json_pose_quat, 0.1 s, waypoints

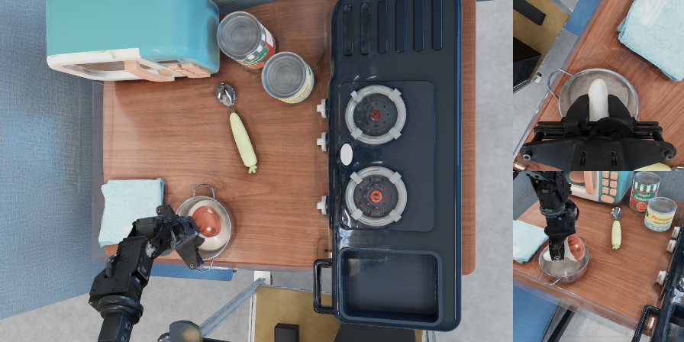R 240 63 52, -2 0 -100, 81 59 -2, 18. Camera 360 -239 746, -3 28 -96, 4 -96 -28
{"arm": {"position": [0.240, 0.063, 0.052], "rotation": [0.009, -0.455, -0.890, 0.004], "gripper": 0.018}}

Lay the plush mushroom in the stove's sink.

{"arm": {"position": [0.243, 0.058, 0.072], "rotation": [0.003, -0.448, -0.894, 0.004], "gripper": 0.005}}
